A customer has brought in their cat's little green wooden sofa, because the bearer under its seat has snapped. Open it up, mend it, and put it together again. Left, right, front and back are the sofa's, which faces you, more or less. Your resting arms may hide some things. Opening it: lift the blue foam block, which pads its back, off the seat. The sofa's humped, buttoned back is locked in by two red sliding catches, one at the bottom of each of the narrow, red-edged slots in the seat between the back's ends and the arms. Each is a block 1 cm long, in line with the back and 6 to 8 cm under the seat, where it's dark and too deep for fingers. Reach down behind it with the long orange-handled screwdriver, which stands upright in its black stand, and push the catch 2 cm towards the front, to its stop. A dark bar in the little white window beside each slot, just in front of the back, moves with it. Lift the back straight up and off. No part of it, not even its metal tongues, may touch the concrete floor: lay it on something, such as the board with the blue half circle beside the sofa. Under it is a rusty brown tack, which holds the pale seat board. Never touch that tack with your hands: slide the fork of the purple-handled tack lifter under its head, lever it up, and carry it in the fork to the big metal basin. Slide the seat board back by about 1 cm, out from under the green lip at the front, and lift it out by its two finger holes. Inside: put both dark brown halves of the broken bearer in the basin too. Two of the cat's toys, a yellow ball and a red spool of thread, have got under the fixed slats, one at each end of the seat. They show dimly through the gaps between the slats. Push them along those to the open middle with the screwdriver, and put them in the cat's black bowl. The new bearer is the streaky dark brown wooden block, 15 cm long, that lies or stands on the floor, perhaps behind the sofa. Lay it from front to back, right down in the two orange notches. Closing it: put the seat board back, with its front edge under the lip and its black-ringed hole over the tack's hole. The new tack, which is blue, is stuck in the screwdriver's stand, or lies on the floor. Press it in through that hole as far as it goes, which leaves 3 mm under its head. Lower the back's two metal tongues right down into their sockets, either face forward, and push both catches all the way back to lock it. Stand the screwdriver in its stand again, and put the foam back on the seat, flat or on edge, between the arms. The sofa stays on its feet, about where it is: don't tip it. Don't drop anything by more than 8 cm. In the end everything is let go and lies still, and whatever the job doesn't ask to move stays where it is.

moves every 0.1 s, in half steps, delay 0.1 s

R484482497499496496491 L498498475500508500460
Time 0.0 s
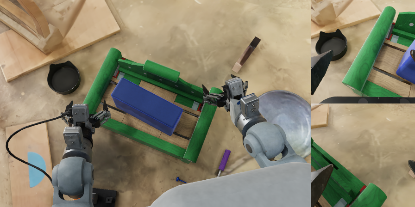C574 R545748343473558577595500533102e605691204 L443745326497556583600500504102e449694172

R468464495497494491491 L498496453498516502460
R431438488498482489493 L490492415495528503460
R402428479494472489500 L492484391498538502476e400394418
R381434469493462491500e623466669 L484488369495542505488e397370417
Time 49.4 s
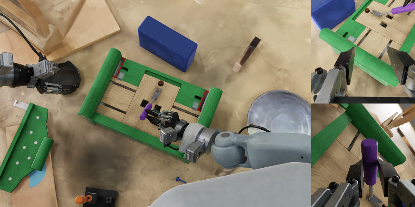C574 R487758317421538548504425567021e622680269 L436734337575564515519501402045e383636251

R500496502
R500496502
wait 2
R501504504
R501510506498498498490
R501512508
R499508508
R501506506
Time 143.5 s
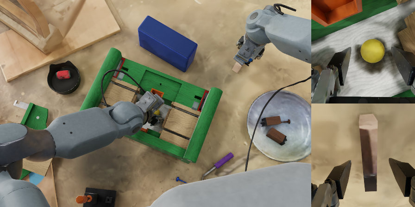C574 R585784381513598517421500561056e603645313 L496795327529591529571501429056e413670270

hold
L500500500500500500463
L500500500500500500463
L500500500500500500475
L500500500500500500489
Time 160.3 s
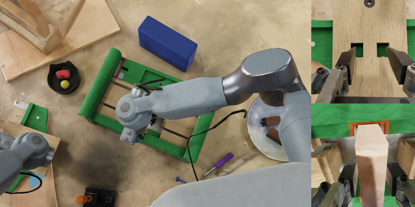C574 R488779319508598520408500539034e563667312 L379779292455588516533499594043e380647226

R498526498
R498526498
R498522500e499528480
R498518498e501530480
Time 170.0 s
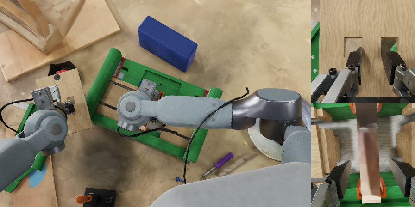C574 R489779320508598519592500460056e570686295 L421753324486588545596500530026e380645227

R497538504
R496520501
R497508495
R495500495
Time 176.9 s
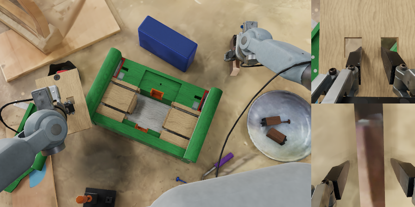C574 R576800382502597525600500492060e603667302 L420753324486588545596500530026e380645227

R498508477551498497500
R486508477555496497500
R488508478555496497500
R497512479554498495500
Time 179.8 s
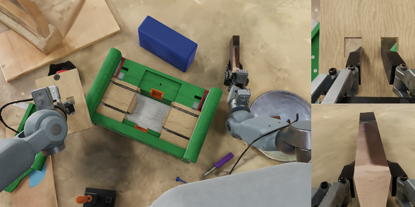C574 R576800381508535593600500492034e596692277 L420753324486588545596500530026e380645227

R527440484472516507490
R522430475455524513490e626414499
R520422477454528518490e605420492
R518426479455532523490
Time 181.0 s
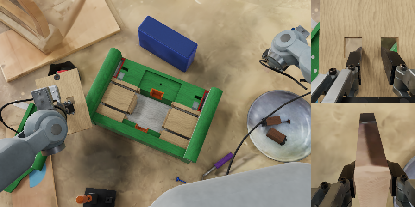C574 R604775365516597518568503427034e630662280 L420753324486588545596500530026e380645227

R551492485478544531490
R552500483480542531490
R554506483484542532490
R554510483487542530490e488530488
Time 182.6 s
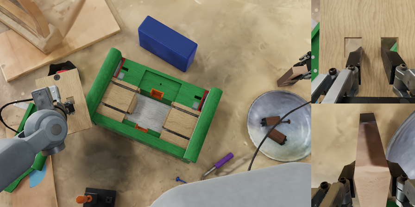C574 R623781357466594498509501400034e622672281 L420753324486588545596500530026e380645227

R496500501
hold
hold
hold
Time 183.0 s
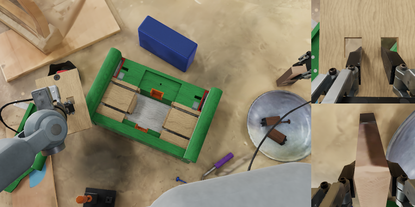C574 R622781358466594498509501400034e622672281 L420753324486588545596500530026e380645227

hold
R500500498498500500537
R500500498498500500537
R500502500500500500528
R500502498500500500510
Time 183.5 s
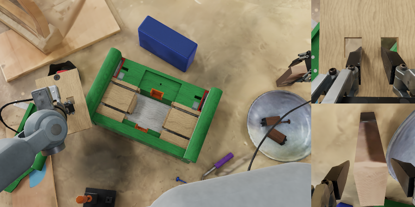C574 R622781358466594497509501400064e621672281 L420753324486588545596500530026e380645227

hold
hold
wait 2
R502500500501500480500
R502500502505498460500
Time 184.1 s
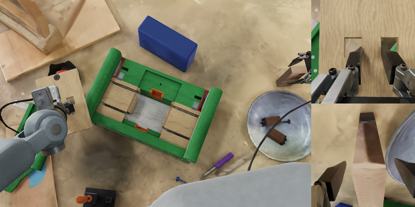C574 R623781358469595497508500400070e622672280 L420753324486588545596500530026e380645227

R489494504507494450500
R483494505507494448500e504518466
R483494505507492446500e491522482
R479496503507496448500
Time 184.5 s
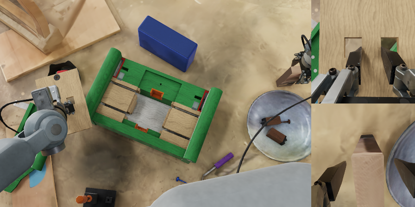C574 R626781358508600501509500400070e625674273 L420753324486588545596500530026e380645227

R482500501507496446500
R484502501505496446500
R484502501506498444500
R487502502506498444500
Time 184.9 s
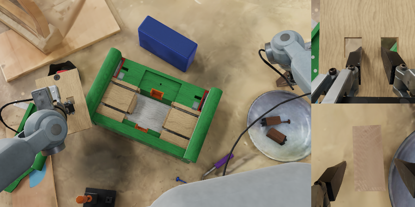C574 R625780358548588506510501401070e618679276 L420753324486588545596500530026e380645227

R494504497504498444500
R501502496504500442500
R503504496505502446500
R505502495504502452500e379536522
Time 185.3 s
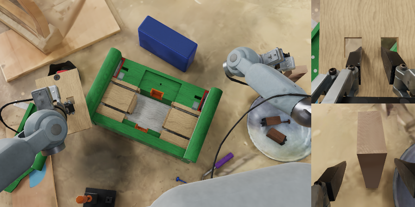C574 R622780359579561510512501401070e601686284 L420753324486588545596500530026e380645227

R513500494501502472500e428524506
R511506484497506493500
R515498494
R504498501
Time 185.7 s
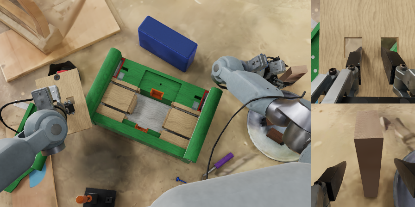C574 R623781358588546510512500401070e587690286 L420753324486588545596500530026e380645227

hold
hold
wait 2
R502500500500500500460
R500500500500500500460
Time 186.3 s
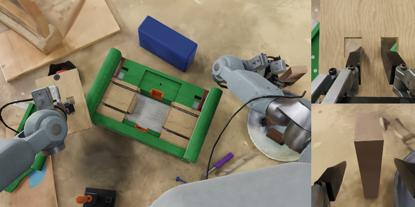C574 R624780358588547510511500401064e587690286 L420753324486588545596500530026e380645227

R500500500500500500465
R500500500500500500483
R500500500500500500490
R500500500500500500490
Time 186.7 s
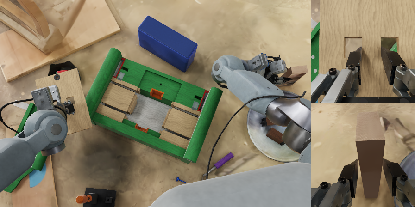C574 R624780358588547510511500401034e589690285 L420753324486588545596500530026e380645227

R500500500500500500490
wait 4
R500478500498494512490
R498456500496488524490
R495446503492474537490e586534369
R482452497487462551490e610500379
R485432506490456545490
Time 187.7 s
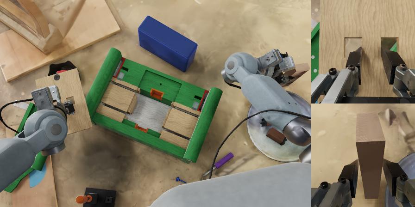C574 R623775357575564517526495404034e601693269 L420753324486588545596500530026e380645227

R462428508491454543490
R422428495485456540490
R405420484482460535490
R379424481480466531490
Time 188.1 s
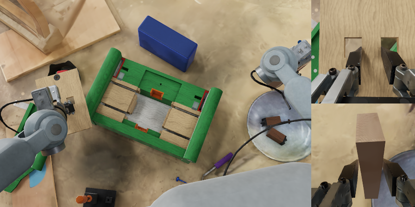C574 R613762355544586525555496417034e622684258 L420753324486588545596500530026e380645227

R380426477482470523490
R368428477482470523490
R378426477480470519490e557378603
R378432475480470519490e528396598
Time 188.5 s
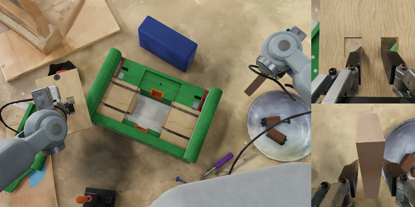C574 R586749348520597516572497431034e629673267 L420753324486588545596500530026e380645227

R377438475480472519490
R370460476480476519490
R364478477481478517490
R361508472482482513490e438498579
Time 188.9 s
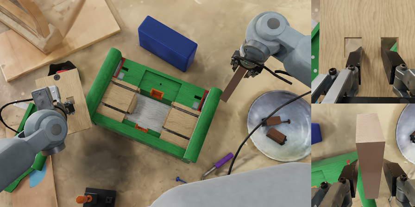C574 R559739342503600503584499446034e628660284 L420753324486588545596500530026e380645227

R366526477484488509490
R367538473483490507490
R369542473483492507490
R368544475485494507490
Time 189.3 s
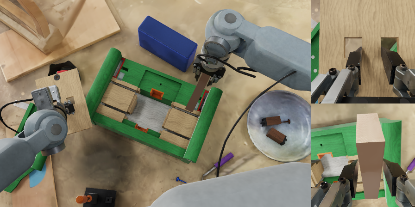C574 R530744336495599490589500454034e612664298 L420753324486588545596500530026e380645227

R368546475483494507490e396528539
R371548474480494509490e391526532
R380550479483494507490
R416566483476496510490
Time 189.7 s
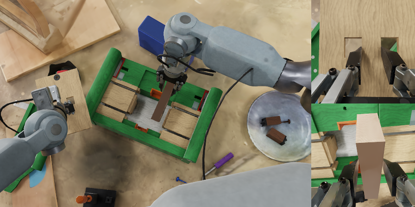C574 R502753331490597477591500459034e590671305 L420753324486588545596500530026e380645227

R447580489469498513490
R492578501474502508490
R504564503479504504490e448530481
R504534503487502502490e468522484
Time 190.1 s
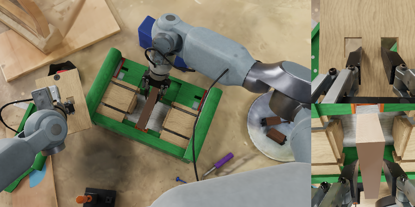C574 R492765328483591461592501462034e576676305 L420753324486588545596500530026e380645227

R498512498
hold
R496498497
R496498497
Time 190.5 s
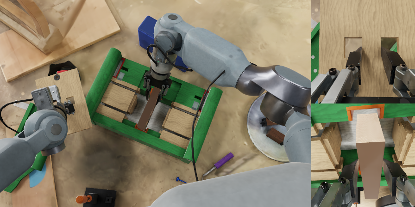C574 R493770329482588457592500461034e571678303 L420753324486588545596500530026e380645227

R498498498
R498498498
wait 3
R500512502
R501526504500502498490
R503532505
R506532503
R506526503
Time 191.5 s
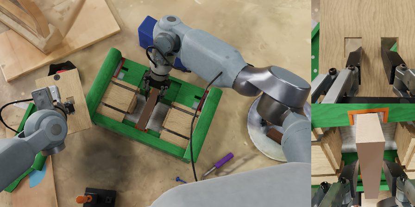C574 R492774329482588457592500460034e569679303 L420753324486588545596500530026e380645227

R504522501e484512489
R504516501e484512489
R498510498
R502510502
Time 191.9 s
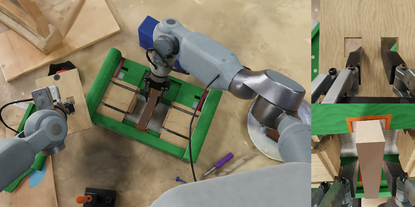C574 R492777329482588457592499460034e567680301 L420753324486588545596500530026e380645227

R500512502
R500508500
R502504500
hold
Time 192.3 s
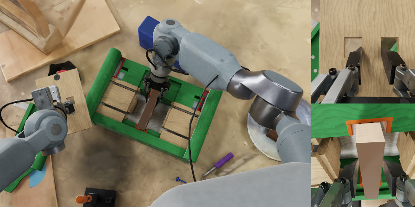C574 R492778329482588457592499460034e565681301 L420753324486588545596500530026e380645227

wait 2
R502514502
R502524502
R502528500
R502526500
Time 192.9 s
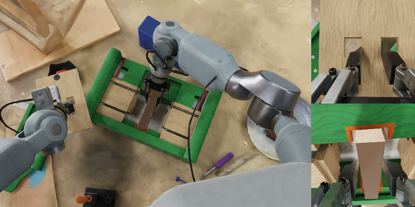C574 R492781330482589457592499460034e564681301 L420753324486588545596500530026e380645227

R502522500
R502520500
R502512500
R502504500
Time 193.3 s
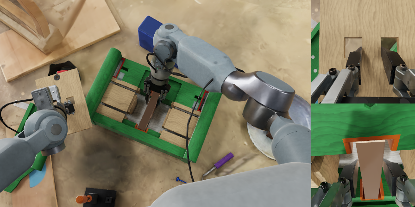C574 R492785330482588457592499460034e561681301 L420753324486588545596500530026e380645227

R502504500
R502504500
R502504500
R502504500
R502504500
R502504500
R502504500
R502504500
R502504500
R502504500
R502504500
R502504500500500498519
R502504500500500498519
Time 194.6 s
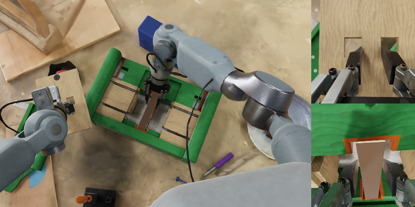C574 R492785330482588457592499460036e561681301 L420753324486588545596500530026e380645227

R502502500500500498515
R502500500500500498505
hold
hold
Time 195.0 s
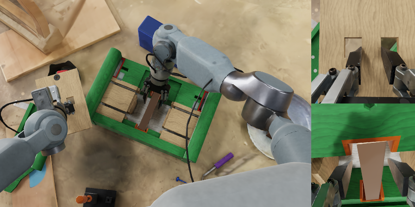C574 R492786330483589457592498460052e561681301 L420753324486588545596500530026e380645227

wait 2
R500478500
R500454500
R499420506514498498500 L520502501500506500490
R499396508530496493500 L542504503500512500490
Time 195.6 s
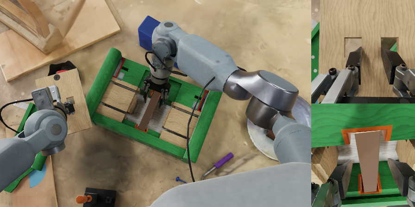C574 R494780330485590458591497460052e565680301 L421753324486588546596500529026e380646228

R510400536542474501500 L584508506500522502490
R525418565549456510500 L606510510500528502490
R553442594549450512500 L628512512500532500490
R556458599546446514500 L627512514502534502490
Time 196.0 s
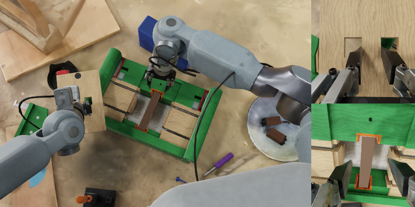C574 R499763341489598486598508479052e583676303 L437755325492588547599502513026e383651234

R558464599546446516500e598438511 L634512513500536502490
R562466598544446516500e600430507 L630512512499536504490e544556552
R566466599545446512500 L625512515501534504490e550554553
R563468596544446514500 L626516512500532502490
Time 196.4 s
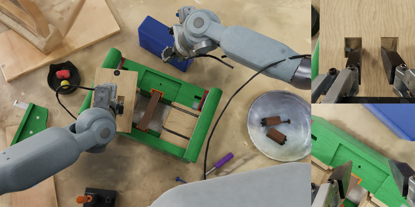C574 R511755364477596514595519524052e602664304 L464757328502587548599504487026e391661245

R567468597545446512500e571416498 L622518511499534504490
R572468600545446512500 L619518516501532504490
R572472598543450511500 L581540512502522502490
R572476598541454511500 L546562506500512502490
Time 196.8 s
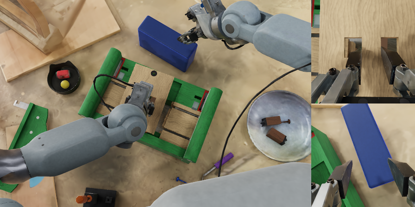C574 R522748385457585532574512566052e615649304 L489761330512587547593506465026e401668257

R558484573529466509500 L508566501e524506524
R549490555520478503500 L504552499e517500521
R527496529510490502500 L495526505
R512500512 L497508506
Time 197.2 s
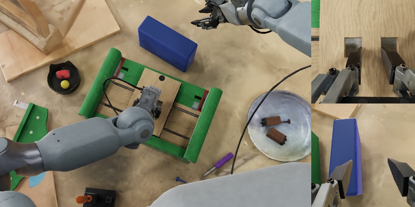C574 R531744398445575537556501583052e618645304 L492772330513588546592507462026e406671262

L503498505
L506498503
L506498503
hold
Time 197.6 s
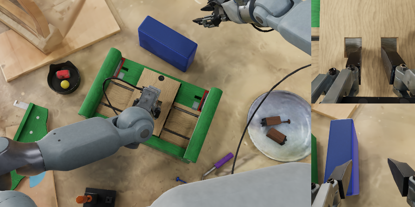C574 R532744399445574537556500583052e617645304 L492772331512588546592507462026e406671262

hold
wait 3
L498510500
L496520497500502498490
L497528495
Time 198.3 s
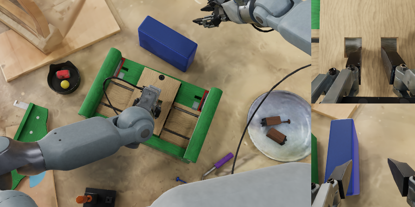C574 R532744399444574537556501583052e617645304 L493773331513587547592507461026e407671262

L495530493
L501522494
L510512492498500498490
L505512493495500491490
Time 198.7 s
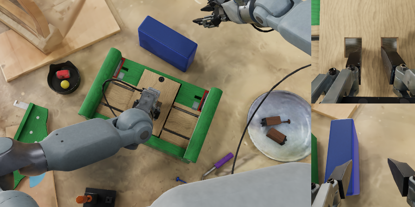C574 R532744399444574537556501583052e617645304 L493777331514587547592506461026e407672262

L501516496494500487490e490488500
L497510495495500493490e493490503
L497504495
L499502496
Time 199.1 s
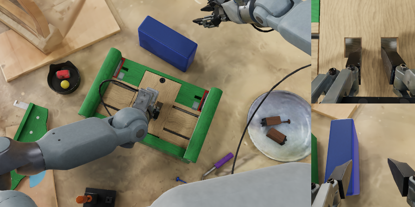C574 R532744399444574537556501583052e617645304 L493779331519587545592500461026e406671262

L498502498
L498502498
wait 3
L495502491
L491502482
L490502478
L492502478500500498490
L496500485
